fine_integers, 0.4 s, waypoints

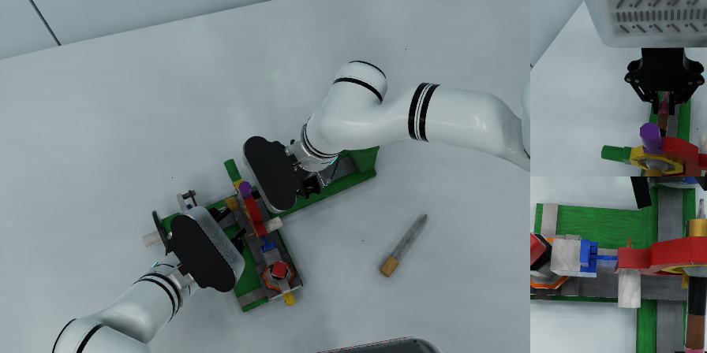R 364 -63 81, 3 16 -99, 98 19 6, 14. L 305 48 146, 43 -48 -77, -88 -39 -25, 29. Camera 112 49 1063, 26 -7 -96, -26 -97 0
36444,-6272,8121,-19408,-23628,-2238,1351,30530,4818,14578,22954,-16429,10037,2900

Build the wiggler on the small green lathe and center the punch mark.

36454,-6260,8123,-19413,-23605,-2235,0,29370,3936,16104,24144,-11417,7139,2840
